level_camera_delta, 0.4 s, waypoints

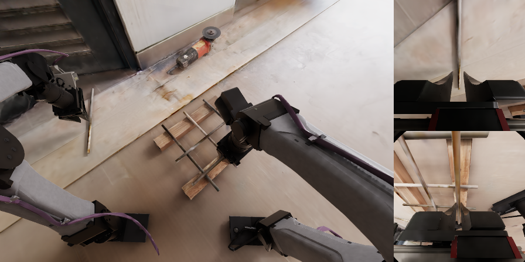R 94 485 138, 5 99 12, 65 6 -76, 10. L -424 516 295, -8 96 26, 97 2 22, 27. Camera 578, 1 90 43, 100 -1 0

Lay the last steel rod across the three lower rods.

R499531496494500498490 L503533492490501495499
